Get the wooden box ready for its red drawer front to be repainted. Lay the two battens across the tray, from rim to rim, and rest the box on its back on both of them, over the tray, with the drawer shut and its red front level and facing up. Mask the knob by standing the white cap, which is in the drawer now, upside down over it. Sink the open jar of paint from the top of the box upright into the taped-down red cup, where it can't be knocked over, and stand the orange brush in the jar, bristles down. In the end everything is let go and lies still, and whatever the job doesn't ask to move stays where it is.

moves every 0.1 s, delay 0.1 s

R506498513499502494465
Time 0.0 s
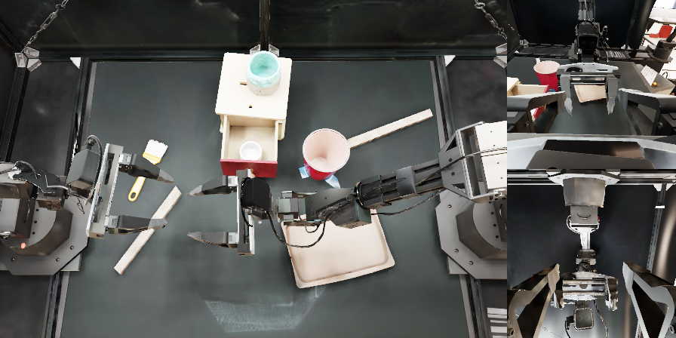C571 R466700298400505497503499400067 L462683298597525493505508600066

R513497527499505488465
R522487548497509483478
R528480562496513480500
R532478570495515478500
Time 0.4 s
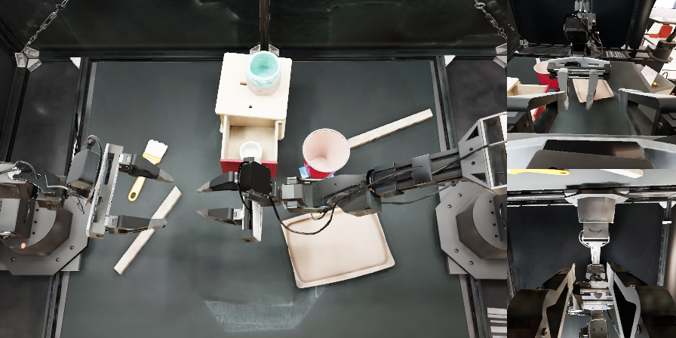C571 R471701307403523503496497400032 L462683298597525493505508600066

R534477570495516477500
R532471570494517478500
R532468570494518480500
R533469570493519480500
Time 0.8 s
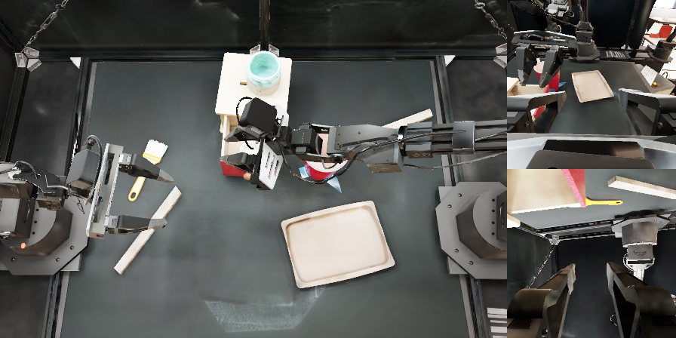C571 R484696334419555520472494404032 L462683298597525493505508600066

R533470570492519480500
R534474570491520479500
R534479571490521478500
R531490564489520479500
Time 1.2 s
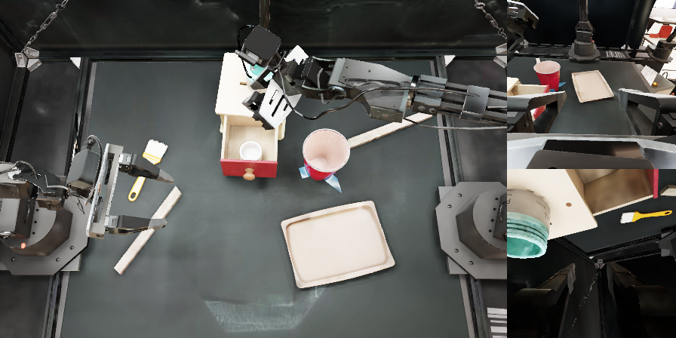C571 R496689358444577529449495414032 L462683298597525493505508600066

R528496557489519481500
R521500545491515485500
R516502536493512488500
R511501525496508492500
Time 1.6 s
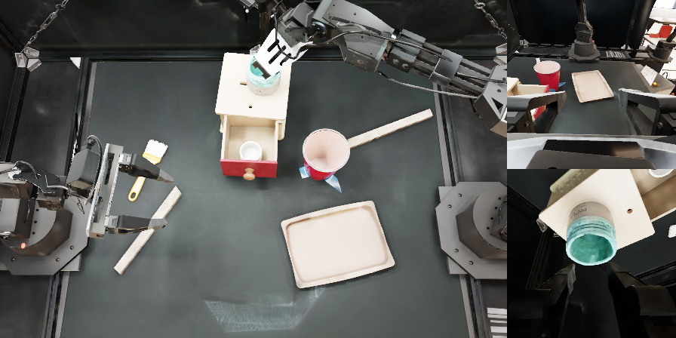C571 R504690373466590528434498425032 L462683298597525493505508600066

R508500518497506495500
R504496511499504498500
R501494507
R499493505
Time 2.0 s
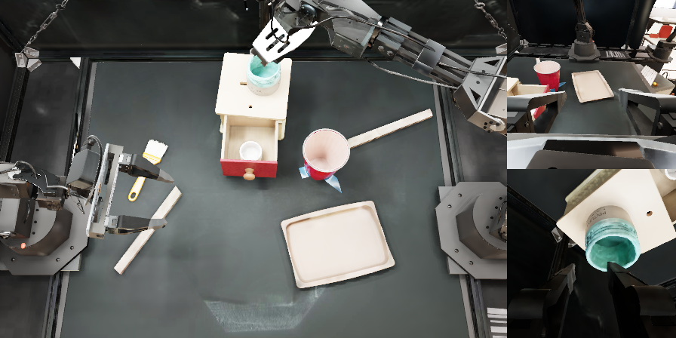C571 R506692378475593526429500429032 L462683298597525493505508600066

R499493504
R499493504
R499492504
R500494503
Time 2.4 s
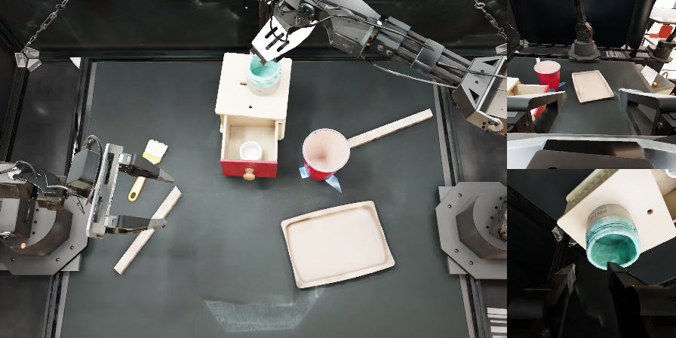C571 R506692378475593526429500430032 L462683298597525493505508600066

R501497502
R500498501
R500498500
R500498500
R500498500
hold
R500508500
R500516501
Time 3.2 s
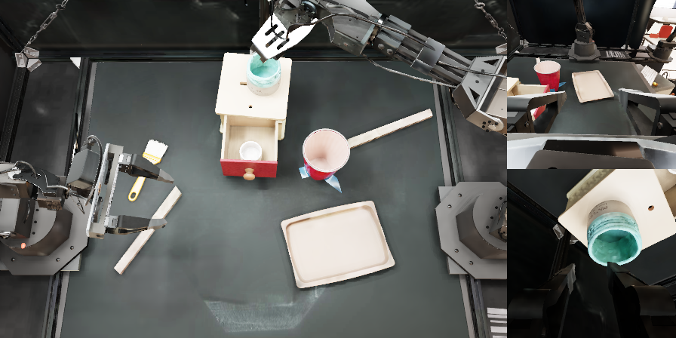C571 R506691379474593527429500430032 L462683298597525493505508600066

R501523500
R501525499
R502521500
R502517499
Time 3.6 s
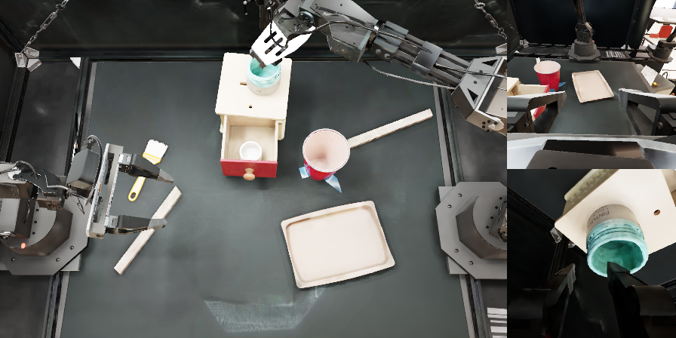C571 R505697379473592528429500430032 L462683298597525493505508600066

R503512499
R502508499
R502505499
R502505499
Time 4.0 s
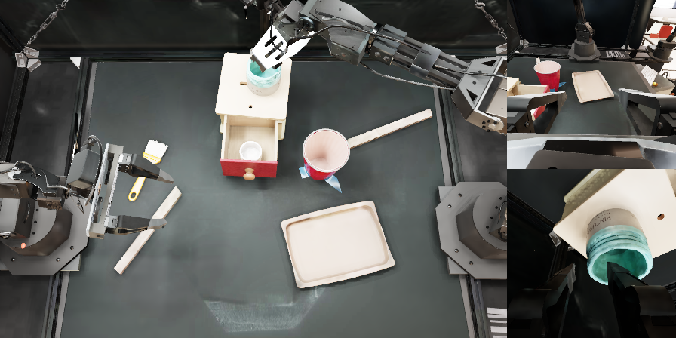C571 R505699379473592528429500430032 L462683298597525493505508600066

R502505498
R502505498
R502504499
R501503499
hold
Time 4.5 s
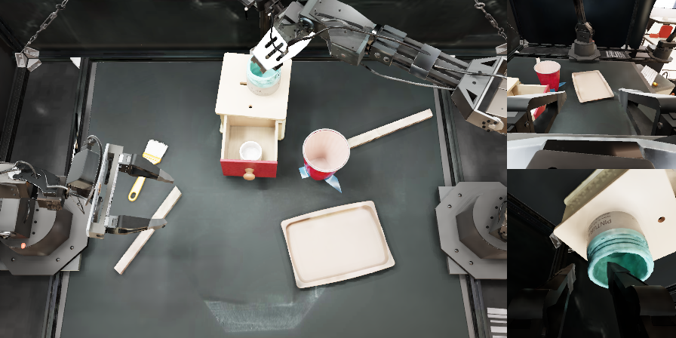C571 R506700379474592527428500430032 L462683298597525493505508600066

hold
hold
hold
R500500500500500500468 L500500500500500500476
R500500500500500500468 L500500500500500500476
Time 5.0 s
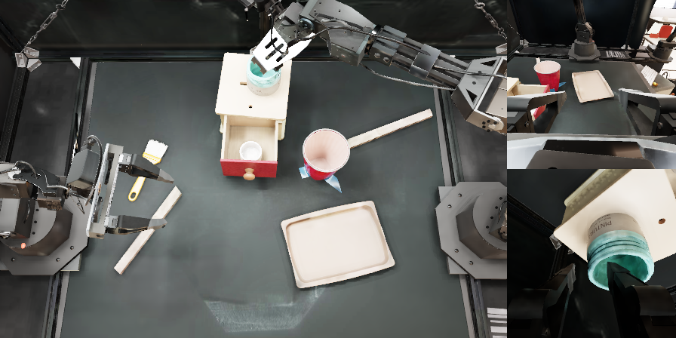C571 R506700379474593527428500430025 L462683298597525493505508600062

R500500500500500500482 L500500500500500500486
hold
R499500499500500501495
R500500500500500501495
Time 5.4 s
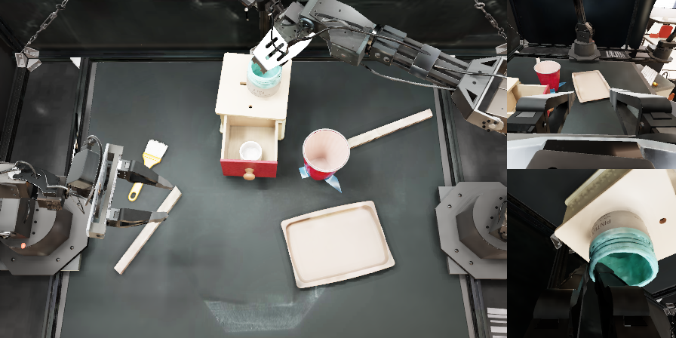C571 R506700379474593527428500430005 L462683298597525493505508600043

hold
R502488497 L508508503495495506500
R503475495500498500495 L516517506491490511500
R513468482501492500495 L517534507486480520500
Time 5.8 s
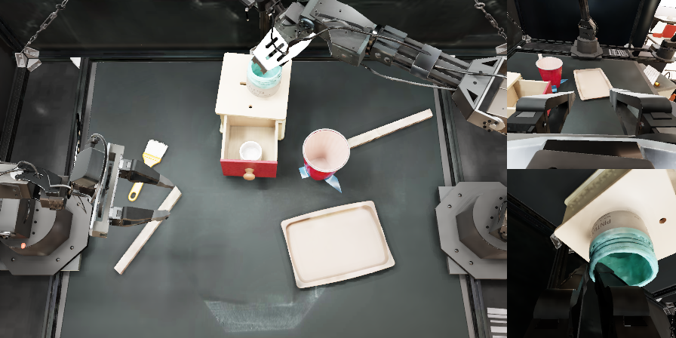C571 R507700379474593527428500430005 L463686300596529496500512599043

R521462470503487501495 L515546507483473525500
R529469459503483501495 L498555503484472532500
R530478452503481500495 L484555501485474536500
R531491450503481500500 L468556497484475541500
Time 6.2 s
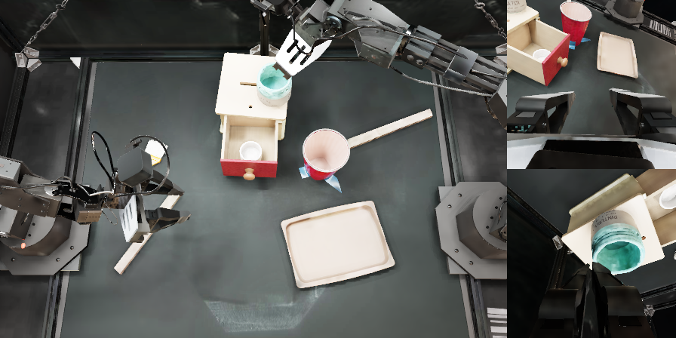C571 R515691370472593524439502421000 L464704303578561515463524590043

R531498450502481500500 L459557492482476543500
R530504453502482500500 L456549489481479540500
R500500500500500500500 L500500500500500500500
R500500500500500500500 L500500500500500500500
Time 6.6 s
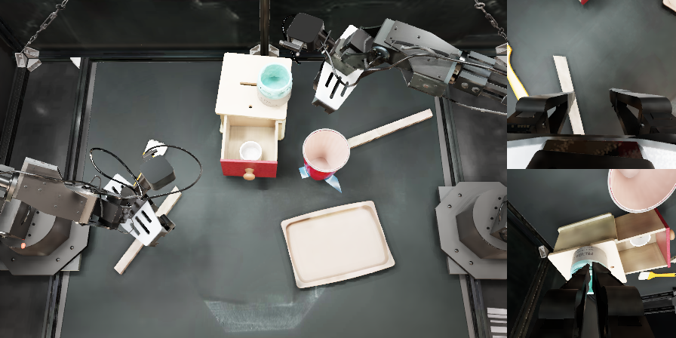C571 R525690355467592520456504410000 L451723302537591517431514571043

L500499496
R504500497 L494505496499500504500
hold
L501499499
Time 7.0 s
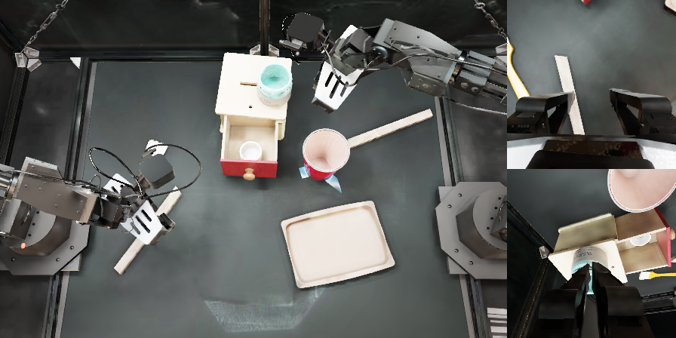C571 R526690356468592520455504411000 L451723301537591517432515572043

L501499499
R495497506499505499532 L501499499
R490495512497512497532 L501499499
R483494521495521495522
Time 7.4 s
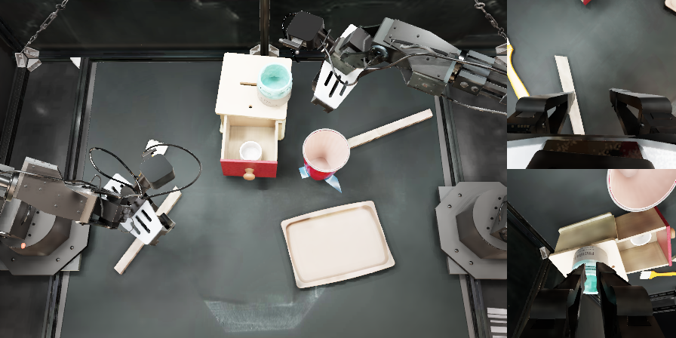C571 R525690356469593521452503412018 L451723301537591517432515572043

R479496526493527494500
R478498526493527495500
R480501525494525495500
R484503521495521496500
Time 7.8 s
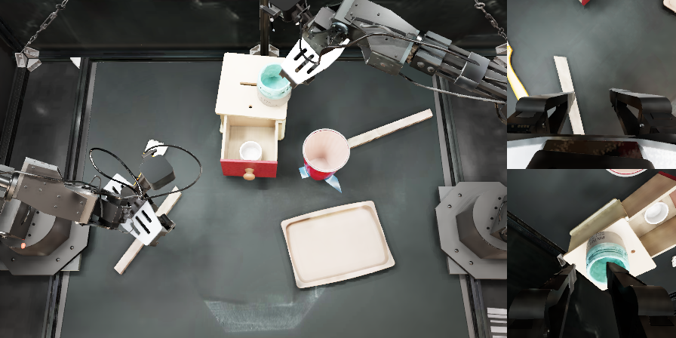C571 R517689365483596520425501434030 L451723301538591517433515573043

R488503518496517498500
R492502514497512499500
R494501511498509499500
R496499507499505500500
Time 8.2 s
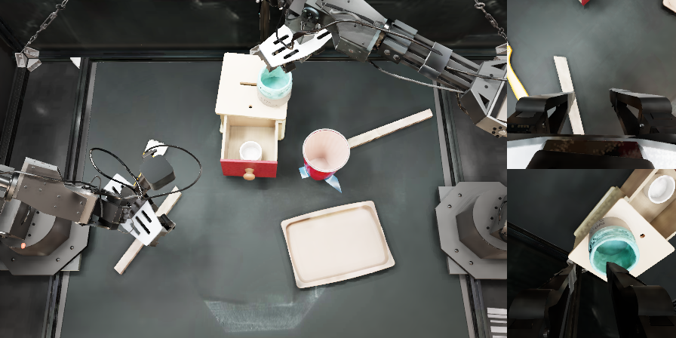C571 R514691369489598518415500448030 L451723301538591517433515573043

R498499504
R499498503
R499498502
R499498503
R499497503
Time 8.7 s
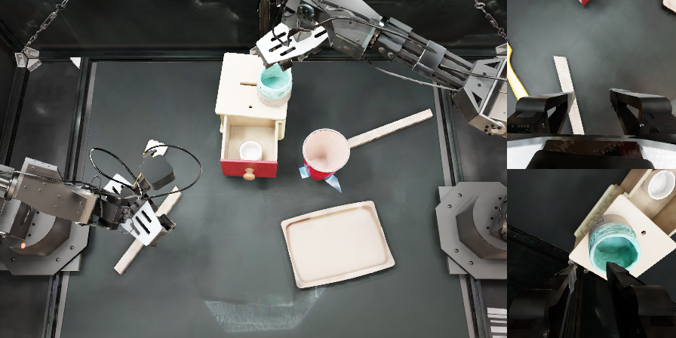C571 R514691370490598518414500449030 L451723301538591517433515573043

R499499502
hold
hold
hold
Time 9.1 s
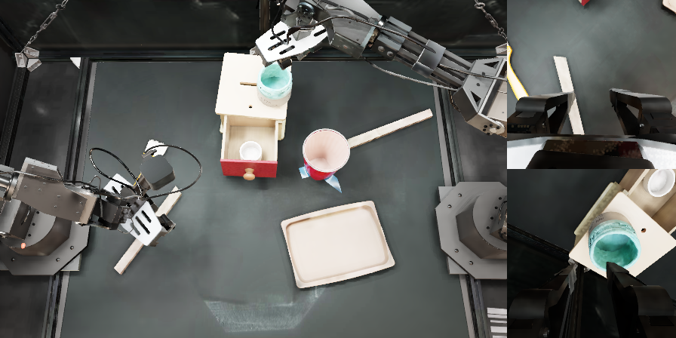C571 R514690370489598518414500449030 L451723301538591517433515573043

hold
R500508500
R500517500
R500525500
R501526500
R501521499
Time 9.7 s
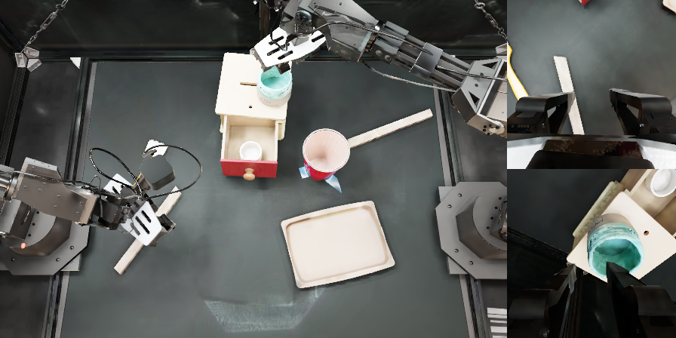C571 R513696371489598518414500449030 L451723301538591517433515573043

R502516499
R502510499
R502507499
R503505499
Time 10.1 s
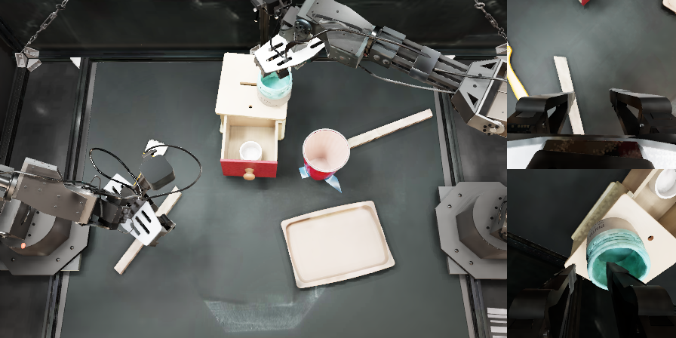C571 R513699371489598519414500449030 L451723301538591517433515573043

R502504499
R503505499
R503504499
R502502499
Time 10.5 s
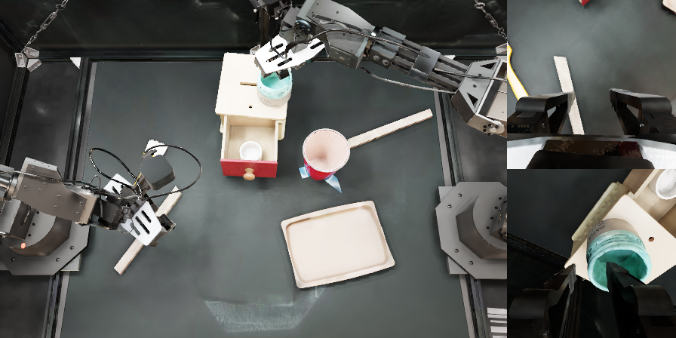C571 R513700371489598518414500450030 L451723301538591517433515573043

hold
hold
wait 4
R500500500500500500469
R500500500501500500469
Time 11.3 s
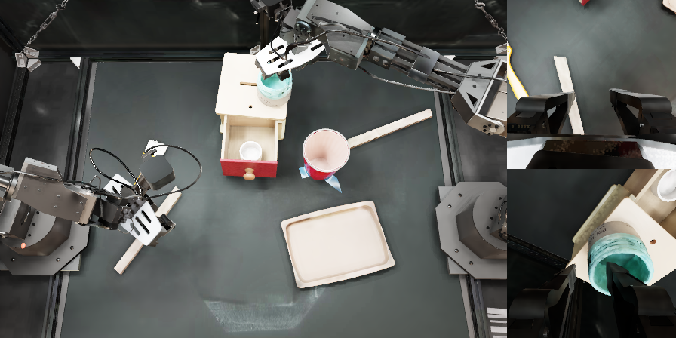C571 R513701370490598518414500450024 L451723301538591517433515573043

R500500500500500500483
hold
hold
hold
